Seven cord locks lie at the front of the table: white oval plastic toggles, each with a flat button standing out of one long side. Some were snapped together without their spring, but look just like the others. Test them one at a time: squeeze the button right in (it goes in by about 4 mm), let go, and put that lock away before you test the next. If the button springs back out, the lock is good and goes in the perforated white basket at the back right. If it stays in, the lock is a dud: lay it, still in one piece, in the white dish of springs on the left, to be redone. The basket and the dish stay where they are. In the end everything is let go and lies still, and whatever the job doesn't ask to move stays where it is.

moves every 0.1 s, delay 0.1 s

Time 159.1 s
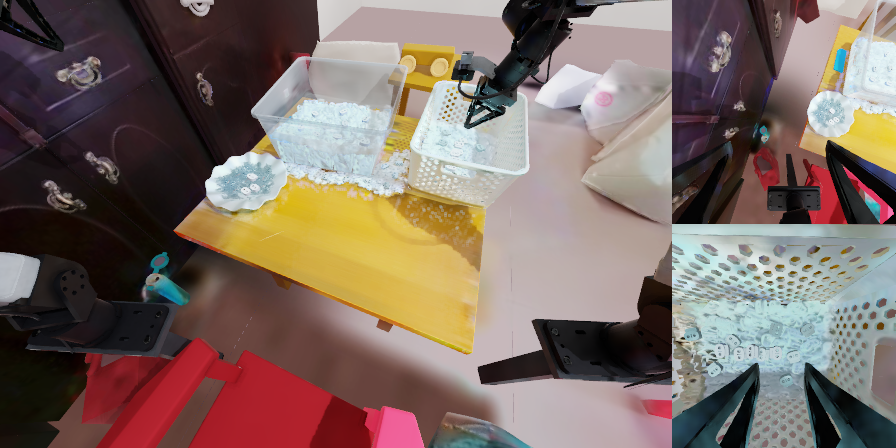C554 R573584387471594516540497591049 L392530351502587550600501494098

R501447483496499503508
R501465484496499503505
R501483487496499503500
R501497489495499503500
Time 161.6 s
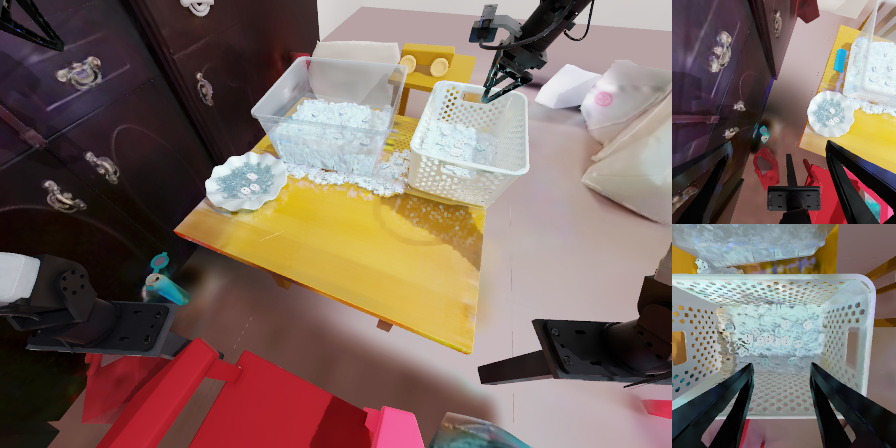C554 R574569383470594513540501592059 L392530351502587550600501494098

R499497501
R499497501
R499497501
R499497501
R499497501
R500497501
R500498501
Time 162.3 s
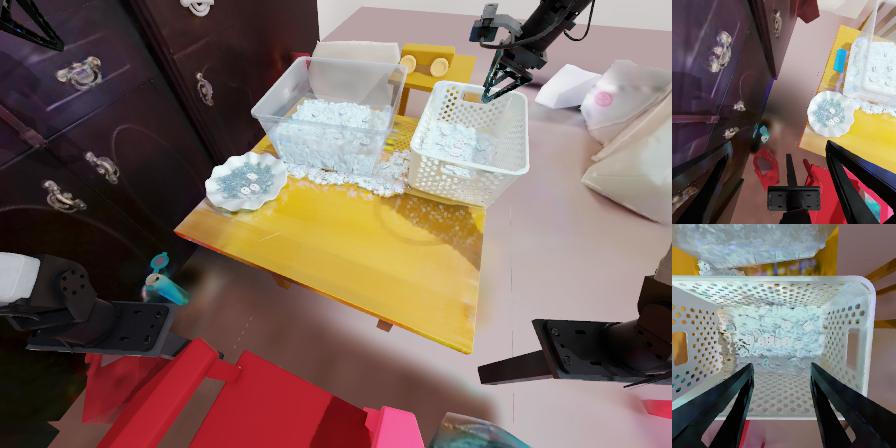C554 R574569383469594513540501592059 L392530351502587550600501494098

R500498501
R500498501
R500498501
R500498501
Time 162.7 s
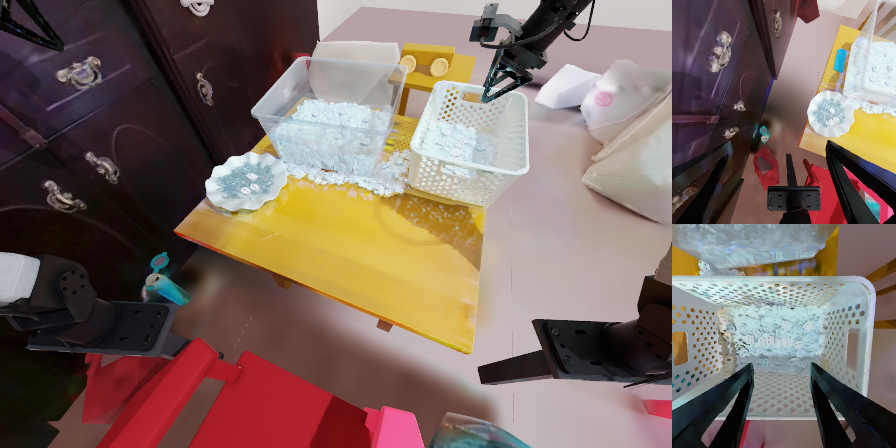C554 R574569383469594513540501592059 L392530351502587550600501494098

done
